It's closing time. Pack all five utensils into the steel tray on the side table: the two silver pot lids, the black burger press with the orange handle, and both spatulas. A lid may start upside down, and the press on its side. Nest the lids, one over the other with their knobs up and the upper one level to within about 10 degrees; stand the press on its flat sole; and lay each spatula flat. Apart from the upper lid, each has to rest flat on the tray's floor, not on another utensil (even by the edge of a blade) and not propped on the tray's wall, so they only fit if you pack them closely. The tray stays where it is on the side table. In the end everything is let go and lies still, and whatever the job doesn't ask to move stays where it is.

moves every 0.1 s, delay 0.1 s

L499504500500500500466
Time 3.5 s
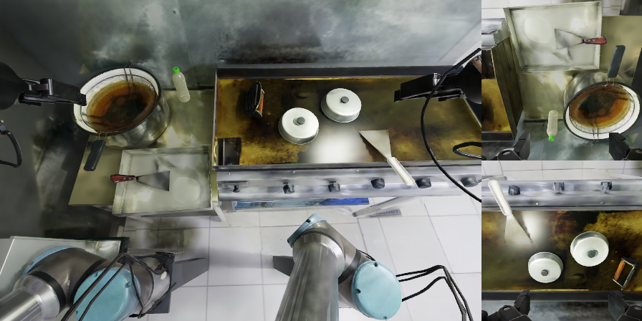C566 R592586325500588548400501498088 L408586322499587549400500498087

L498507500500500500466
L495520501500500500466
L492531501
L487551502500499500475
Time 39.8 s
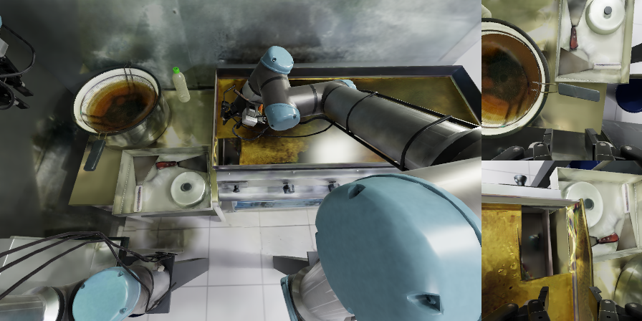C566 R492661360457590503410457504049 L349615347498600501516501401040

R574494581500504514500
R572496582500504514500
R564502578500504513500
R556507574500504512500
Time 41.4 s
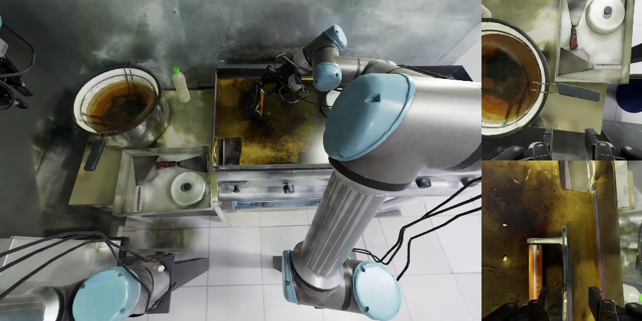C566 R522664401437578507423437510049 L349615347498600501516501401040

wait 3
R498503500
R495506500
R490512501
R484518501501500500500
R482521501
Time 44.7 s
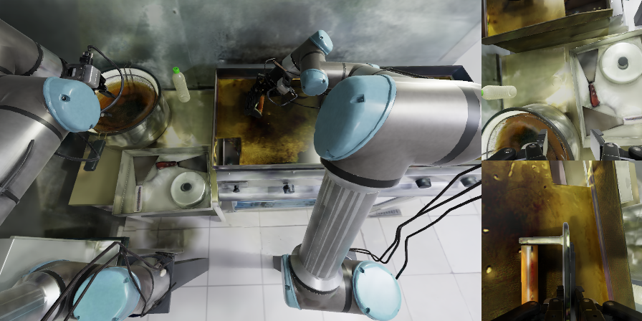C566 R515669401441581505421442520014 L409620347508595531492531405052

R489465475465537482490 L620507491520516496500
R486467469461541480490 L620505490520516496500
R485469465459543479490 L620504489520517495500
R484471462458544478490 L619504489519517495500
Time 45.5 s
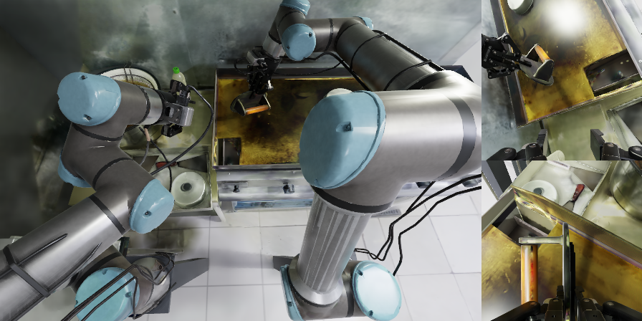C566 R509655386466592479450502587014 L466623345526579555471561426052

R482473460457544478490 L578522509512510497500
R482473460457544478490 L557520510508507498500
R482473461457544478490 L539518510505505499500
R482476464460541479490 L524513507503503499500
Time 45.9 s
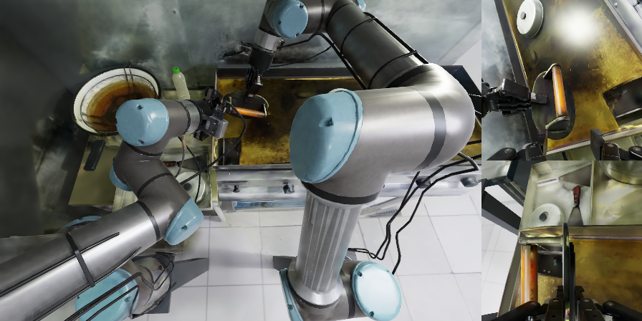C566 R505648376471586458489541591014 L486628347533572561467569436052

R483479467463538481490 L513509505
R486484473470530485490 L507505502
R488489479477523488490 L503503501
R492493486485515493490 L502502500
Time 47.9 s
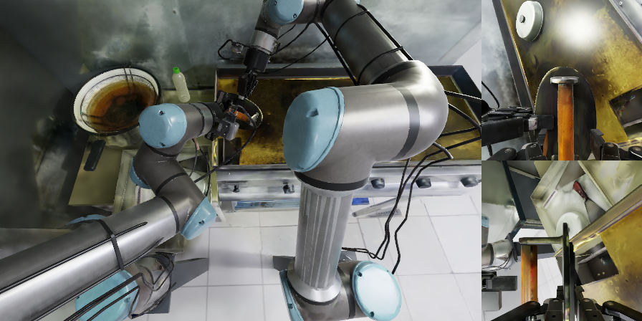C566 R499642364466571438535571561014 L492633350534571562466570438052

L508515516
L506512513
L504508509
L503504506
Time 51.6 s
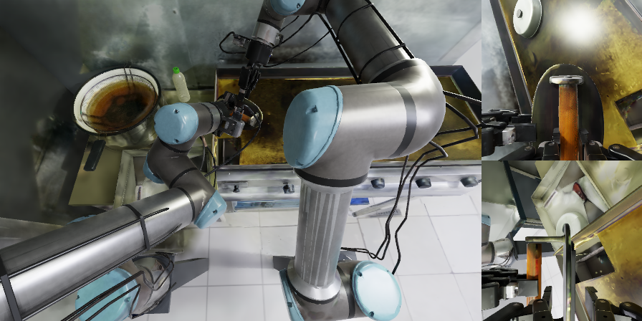C566 R502638368467571438533570563041 L494638355533571562465570438022

R571499531513467508500
R586511529516459510500 L498499498
R597521527519453511500 L495499497499501500490
R603527526520449512500 L488500492499503502490
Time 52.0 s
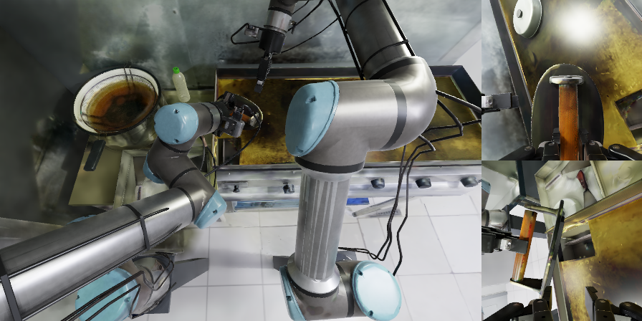C566 R517636375478576439511564576041 L494638355533571562465570438022

R607531525521447512500 L481502488498505503490
R609529524522445513500 L469508482496508506490
R610528525522445513500 L458514477494511508490
R611525525522445513500 L445525472492515511490
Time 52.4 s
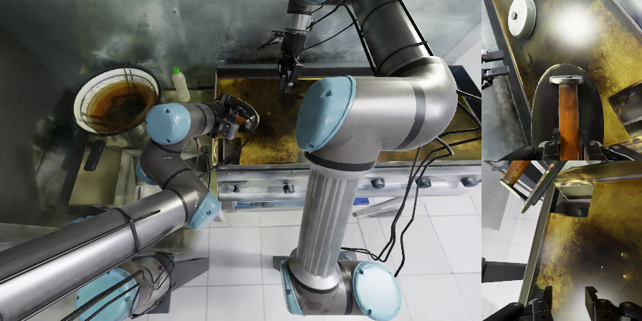C566 R542643382494585447470549582041 L490638352533573560461568438022

R612522526522445512500 L435534468491518513490
R612520526523445512500 L426544465489521515490
R612519526523445512500 L419551463488523517490
R610520525523445512500 L415556461487525518490
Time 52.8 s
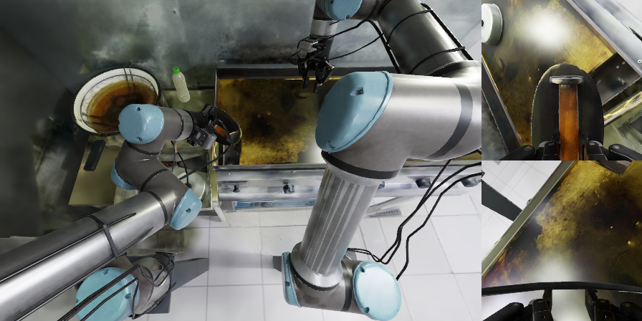C566 R569649389504593464430528566041 L475646345533581549446559440022

R609522525523445512500 L413559460487526518490
R601528523521448511500 L412559459487526518490
R593534521520451510500 L411559458487526518490
R576537517517459508500 L410557458486526519490
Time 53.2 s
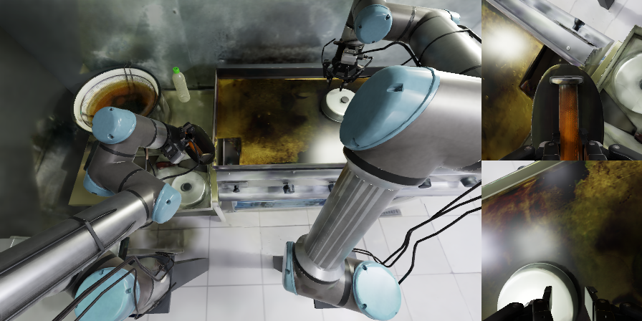C566 R594654396505599485406509532041 L454660336528590534426542448022

R562538513514467507500 L408556457486526519490
R543533509509477504500 L408555458486526519490
R529528506506485503500 L407554458486526519490
R517522503503492502500 L412554461486525518490
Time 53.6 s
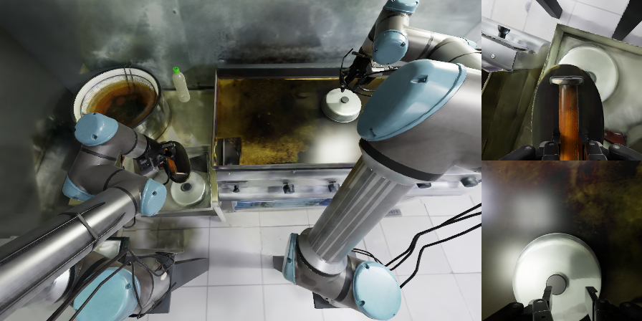C566 R610662400501600499400501503041 L432673326518597518411524462022

R509515501501496501500 L417554463487524517490
R505510500 L430550469489520514490
R503506500 L442547474490517512490
R502505499 L459538481493512509490
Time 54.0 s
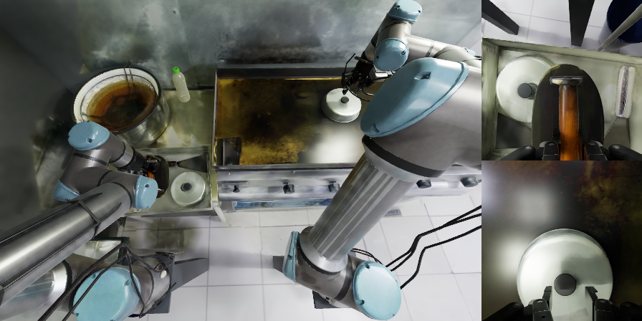C566 R613666400500600501400500498041 L412686318506600506402507479022

R501504499 L472530487495508506490
R501503500 L483520491497505504490
R501503500 L491513494498503502490
L495507496
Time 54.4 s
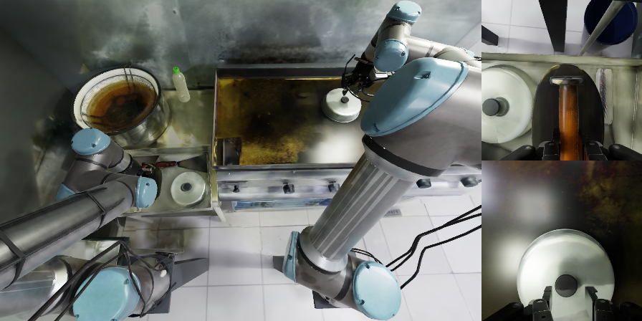C566 R613666400500600500400500498041 L405693314501600501401501487022

L498504498
L499502498
L499502499
hold
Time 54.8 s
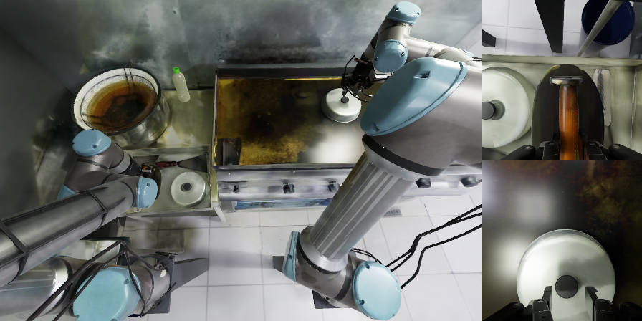C566 R613667400500600500400500498041 L404694314500600500401500488022

hold
hold
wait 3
R499503500500500500517 L501503500
R500506500500500500517 L501506500
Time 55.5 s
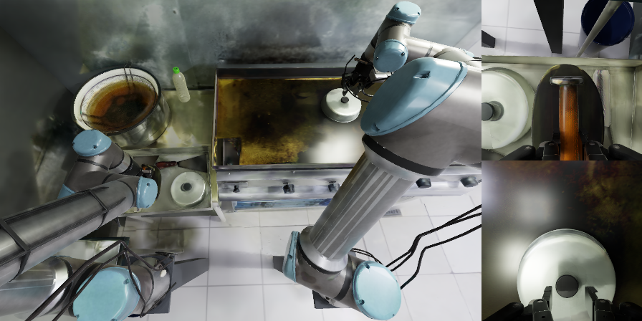C566 R613667400500600500400500498041 L404695313500600500401500488022

R500515500500500500517 L501516501
R500523500500500500517 L501525501
R499528499500500500506 L501536501
R499530499 L501544501
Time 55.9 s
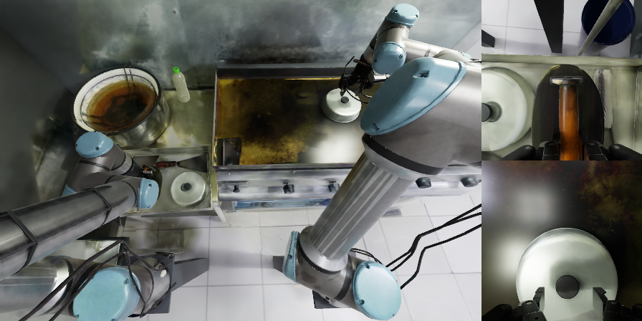C566 R613669400500600500400500498058 L404698314500600500401500488022

R499525499 L501545500
R499521499 L501545500
R499514499 L501538500
R499509499 L501531500
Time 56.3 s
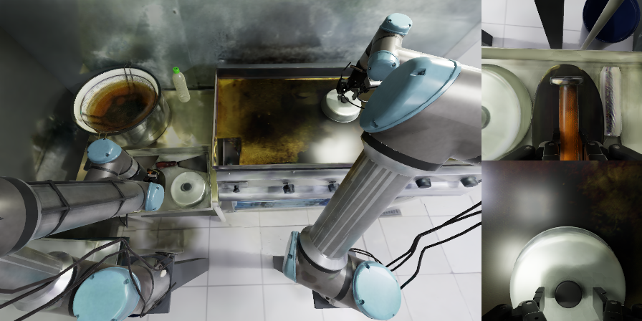C566 R613675400500600501400500498058 L404708314500600500401500488022

R499506499 L501523500
R499504499 L501516500
R500503499 L501510499
L501506499
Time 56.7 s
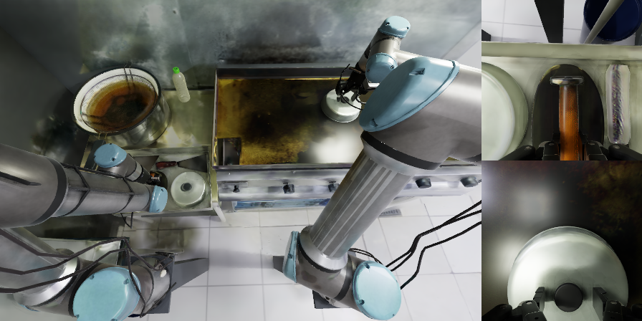C566 R613676400500600501400500498058 L404715314500600500401500488022

L501503500
hold
hold
hold
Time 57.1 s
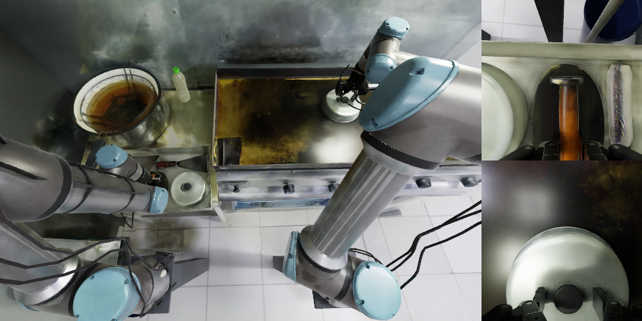C566 R613677400500600500400500498058 L404716314500600500401500488022

hold
R500499500500500500460 L500500500500500500516
R500499500500500500460 L500499500500500500516
R500499501500500500460 L500499500500500500516
L500499500500500500516
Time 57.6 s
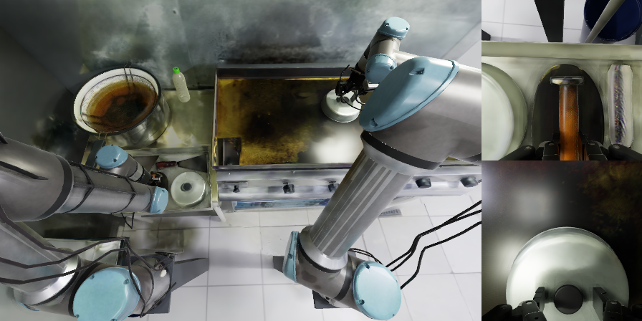C566 R613677400500600500400500498052 L404716314500600500401500488023

R500499501500500500460 L500496500500500500515
R500499501500500500468 L500493500
R499497500500500500468 L498482500
R499495500500500500468 L496472500
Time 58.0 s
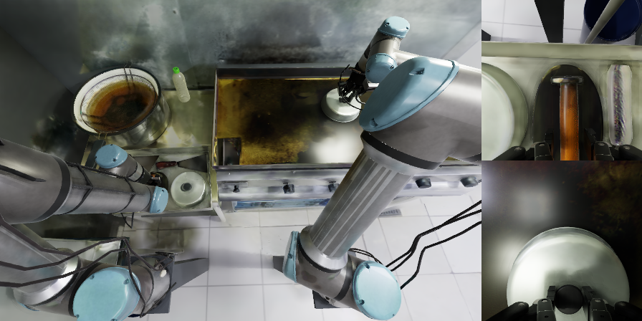C566 R613677400500600500400500498033 L404715314500600500401500488038

R493490497 L487456499
R488485495 L478443498
R474479488 L465431497
R462477482 L454423496
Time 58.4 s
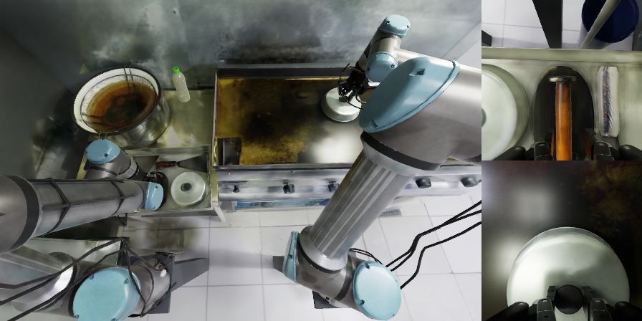C566 R612675400500600500400500498033 L402706314500600500401500488038

R444477473 L443419494
R430478467500499500490 L436416493
R417479460 L433415492
R408480456 L432414492
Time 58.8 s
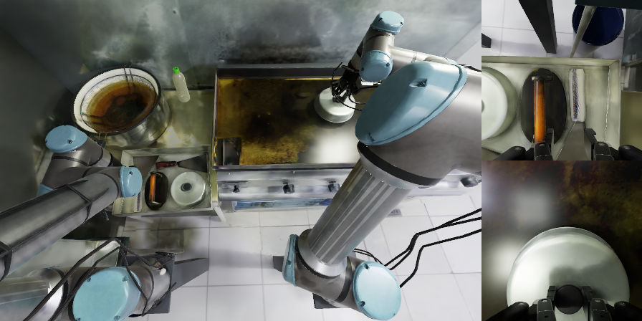C566 R600670394500600500400500498033 L389687313500600500401500488038

R403481453 L434417492
R400482452 L437420492
R398484451 L445431493
R397484450 L452440494
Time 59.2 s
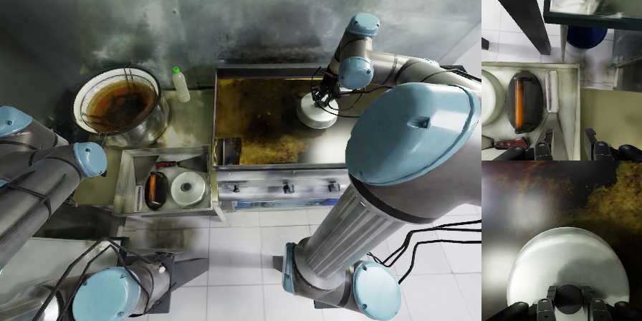C566 R577665383500600500400500497033 L373667311500600500401500488038

R397485450500499500490 L463456495
R397486450 L472468496
R397486449 L482480497
R397487449 L489488498
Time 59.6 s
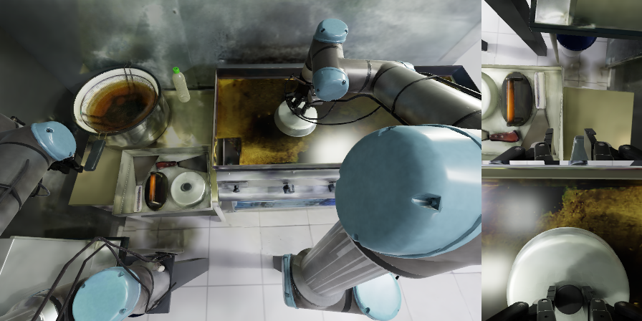C566 R552662371500600500400500496033 L364655310500600500401500488038

R397487449 L494494499
R397488449 L497497499
R397488449500499500490
R397488449
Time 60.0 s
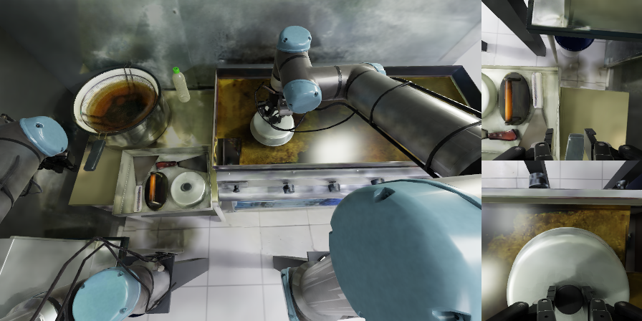C566 R528658359500600500400500496033 L362653310500600500401500488038

R396489448
R396489449
R396490449
R396492449500499500490
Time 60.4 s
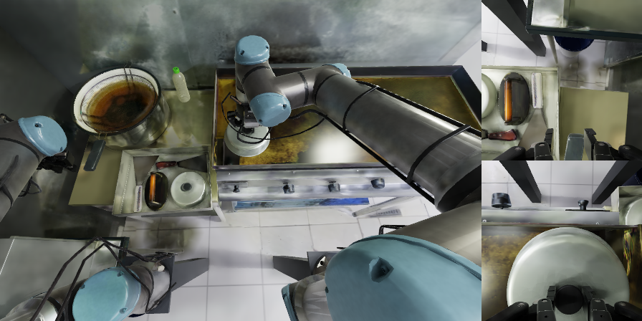C566 R503656347500600500400500495033 L362653310500600500401500488038

R397496448
R397498448
R398504448
R400510449
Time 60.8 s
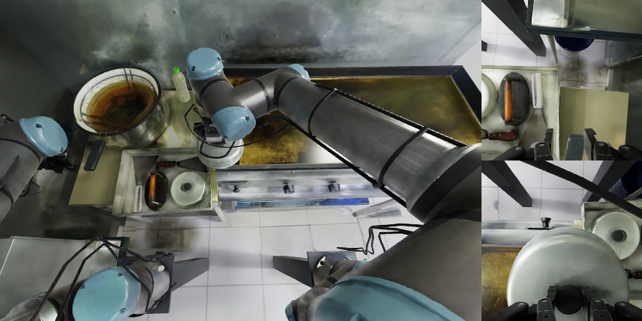C566 R478654335500600500400500494033 L362653310500600500401500488038

R407524452
R414537454500499500490
R428556461
R441571467
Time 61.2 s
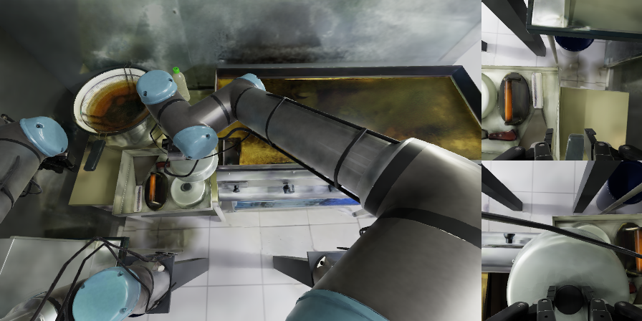C566 R455659323500600500400500494033 L362653310500600500401500488038

R456582475
R469589481
R480584486
R488577491
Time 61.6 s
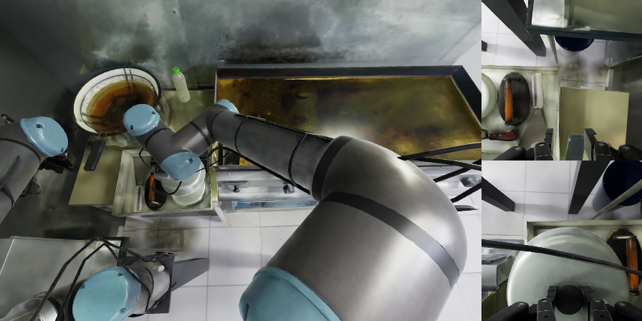C566 R443677317500600500400500493033 L362653310500600500401500488038

R493559494
R497544496
R499528497
R500517498
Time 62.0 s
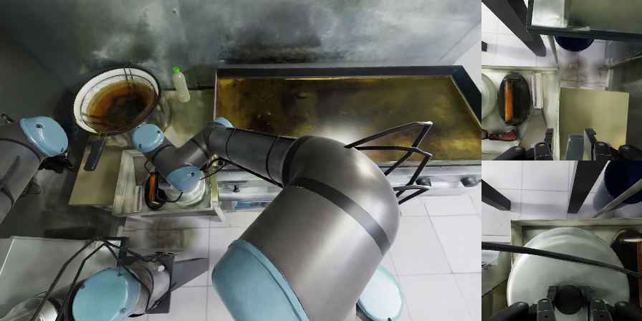C566 R441693315500600500400500493033 L362653310500600499401500488038

R500510498
R500505498
R500503499
hold
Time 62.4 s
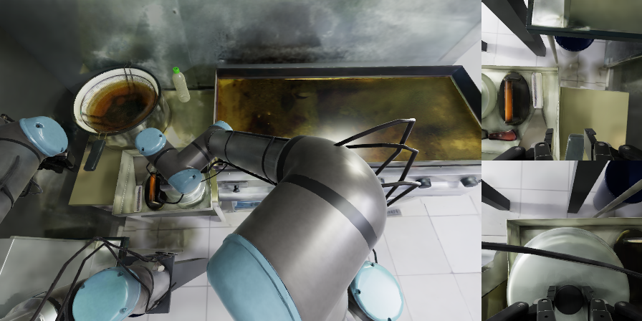C566 R441696315500600500400500493033 L362653310500600500401500488038

hold
hold
hold
hold
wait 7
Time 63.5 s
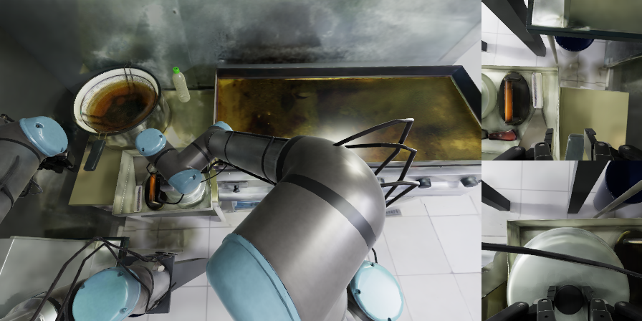C566 R441696314500600500400500493033 L362653310500600500401500488038

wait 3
R500504500
R500508499500499500490
R501518499
R501528499
R502537498
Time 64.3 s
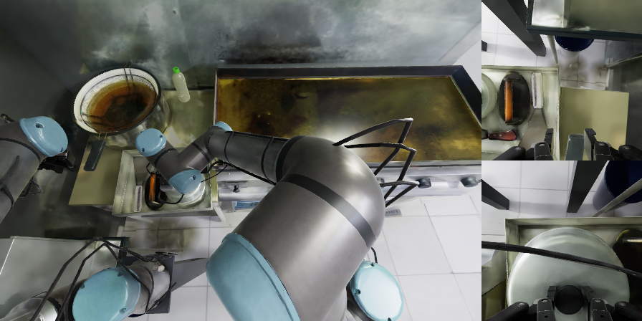C566 R441697315500600500400500493033 L362653310500600500401500488038

R502541498
R502538498
R502534498
R501526499
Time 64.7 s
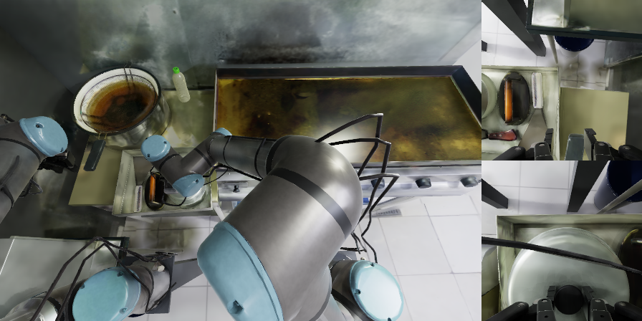C566 R441705315500600500400500493033 L362653310500600500401500488038

R501519499
R501513499
R501509499
R502506498
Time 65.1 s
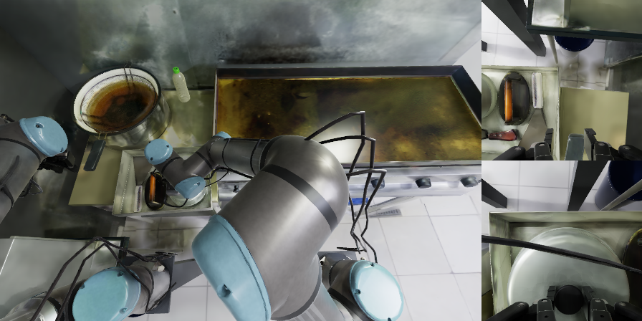C566 R441710315500600500400500493033 L362653310500600500401500488038

R502505498
R502504498
R501503499
hold
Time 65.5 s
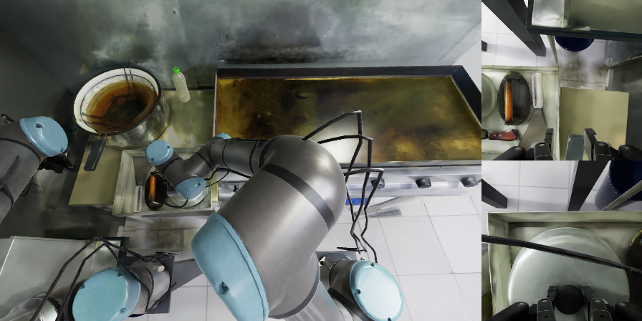C566 R441711314500600500400500493033 L362653310500600500401500488038

hold
hold
hold
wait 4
R500498500500500500516
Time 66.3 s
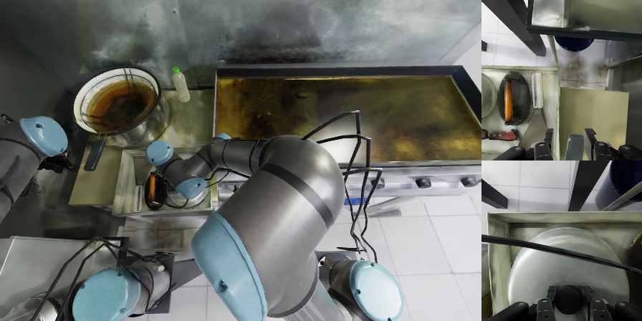C566 R441711314500600500400500493033 L362653310500600500401500488038

R500499500500500500516
R500499500500500500516
R500499500501500500516
R500496500501500500514
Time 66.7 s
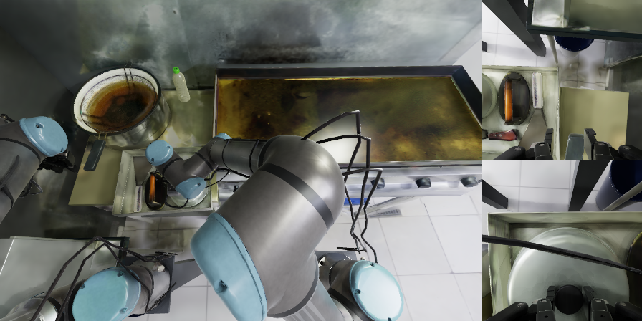C566 R441711314500600500400500493042 L362653310500600500401500488038

R500493500
R499484501
R497476502
R491463508
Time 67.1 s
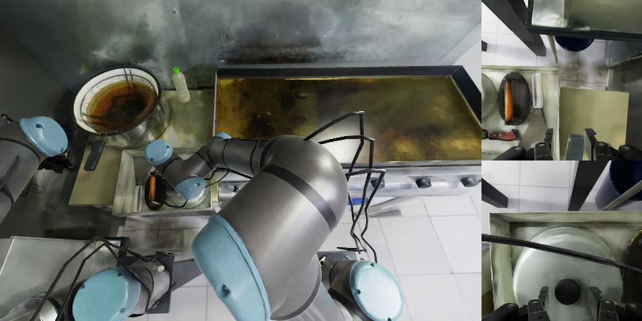C566 R441709315500600500400500493049 L362653310500600500401500488038

R485452515
R474442525
R466436534
R457434543
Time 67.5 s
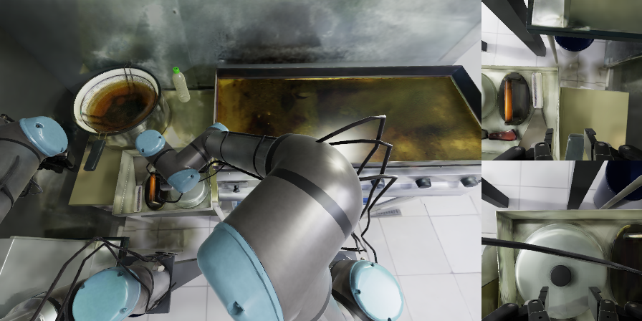C566 R438699318500600500400500493049 L362653310500600500401500488038

R451433548
R450437550
R451441549
R457450543
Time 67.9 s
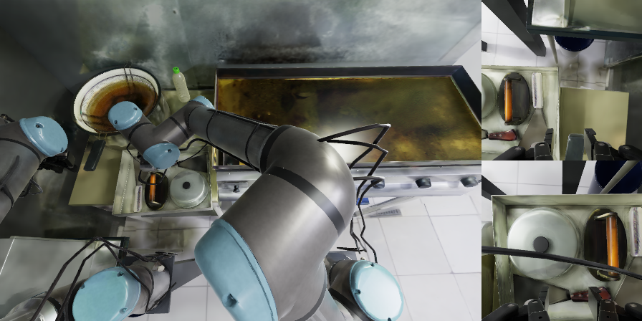C566 R426682329500600501400500493049 L362653310500600500401500488038

R463458537
R473470528
R480480520
R488489513
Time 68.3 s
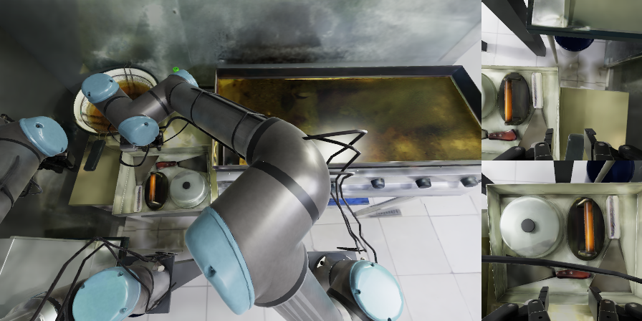C566 R416671338500600501400500493049 L362653310500600500401500488038

R493496507
R497500504
R499502502
R500503501
